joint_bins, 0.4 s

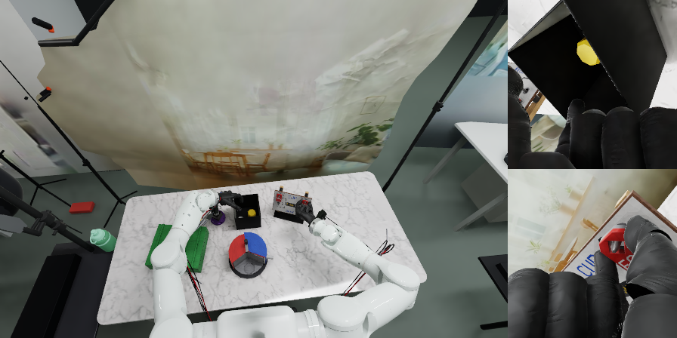R joints -46 -25 14 -92 -134 9 -1, 570 -303 195, 84 -36 -40, -39 -92 -1, 26, tips 4 -116 200, 3 -157 198, -9 -122 125, 3 -126 100, 12 -120 79. L joints 19 -72 -7 -36 -13 -21 -34, 598 44 172, -44 -68 -58, 87 -17 -46, 62, tips -40 102 222, -32 175 205, -22 124 120, -8 125 110, 5 126 101. Camera -46 -7 1296, 62 -4 -78, -10 -99 -3

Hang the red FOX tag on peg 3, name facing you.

129 127 128 130 128 128 127 24 128 128 128 128 128 128 128 128 128 128 128 128 128 128 128 128 128 128 128 128 128 128 176 128 128 128 128 128 128 128 128 128 128 128 128 128 128 128
